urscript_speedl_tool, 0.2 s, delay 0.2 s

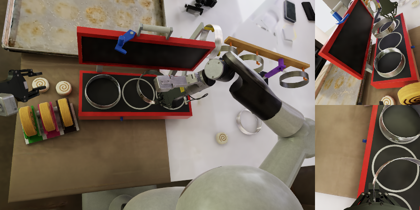R 218 708 263, -48 87 -12, -24 0 97, 3. L -167 653 267, 68 47 57, 26 57 -78, 34. Camera 864, 28 91 32, 96 -29 0

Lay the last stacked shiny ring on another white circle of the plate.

speedl(in_tool([0.018, 0.005, 0.013, 0.02, -0.03, -0.02]), a=5) # right
rq_move(255) # right
speedl(in_tool([0.000, 0.000, 0.000, 0.00, 0.00, 0.00]), a=5) # left
rq_move(133) # left
